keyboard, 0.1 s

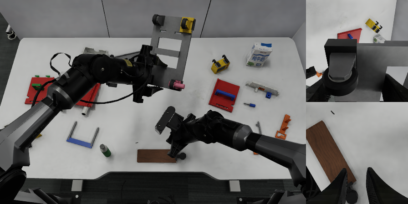R 59 746 227, -35 93 15, 49 4 87, 22. L 17 565 346, 65 68 33, 18 -56 81, 57. Camera 840, 0 90 43, 100 0 0

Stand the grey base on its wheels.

R> r1 k1 e1 L> r6 s3 i1 l1 x41
